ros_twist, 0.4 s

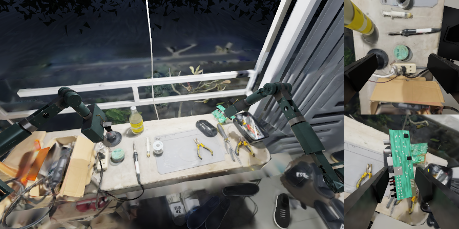R 734 -304 202, 43 21 -88, 52 -85 5, 42. L 587 307 187, 6 -25 -97, -98 -21 0, 80. Base. Camera 107 1 820, 71 0 -71, 0 -100 0

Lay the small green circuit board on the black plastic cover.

right_twist: {linear: {x: -0.110, y: 0.077, z: 0.008}, angular: {x: 0.09, y: 0.07, z: 0.00}}
right_gripper: {position: 0.036}
left_twist: {linear: {x: 0.000, y: 0.000, z: 0.000}, angular: {x: 0.00, y: 0.00, z: 0.00}}
left_gripper: {position: 0.079}
cmd_vel: {linear: {x: 0.000, y: 0.000}, angular: {z: 0.000}}
